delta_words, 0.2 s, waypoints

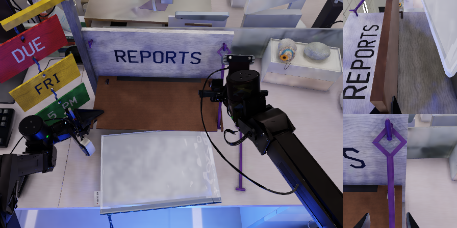R 164 621 458, -3 51 86, 100 2 2, 34. L -195 761 436, 87 -1 49, 0 100 1, 6. Camera 899, 2 87 50, 100 -3 0

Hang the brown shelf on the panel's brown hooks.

R right 10 down 26 near 21 tipnear 6 cw 1 open 1 L down 9 away 1 tipaway 0 open 28
